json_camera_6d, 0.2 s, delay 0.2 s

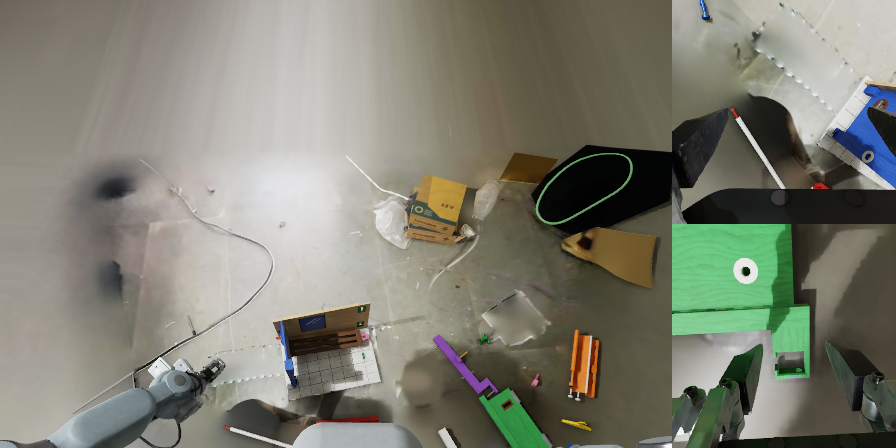R 553 719 1344, 6 49 87, 49 75 -45, 51. L -341 429 1273, 3 24 97, 65 -74 17, 100. Camera 1564, -2 -50 -87
{"right": {"position": [0.553, 0.719, 1.344], "rotation": [0.869, -0.454, 0.196, 0.491, 0.745, -0.451], "gripper": 0.051}, "left": {"position": [-0.341, 0.429, 1.273], "rotation": [-0.761, -0.625, 0.176, 0.649, -0.742, 0.168], "gripper": 0.100}}

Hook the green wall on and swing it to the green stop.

{"right": {"position": [0.555, 0.725, 1.354], "rotation": [0.869, -0.454, 0.195, 0.490, 0.745, -0.451], "gripper": 0.052}, "left": {"position": [-0.341, 0.428, 1.273], "rotation": [-0.761, -0.624, 0.176, 0.648, -0.743, 0.168], "gripper": 0.101}}
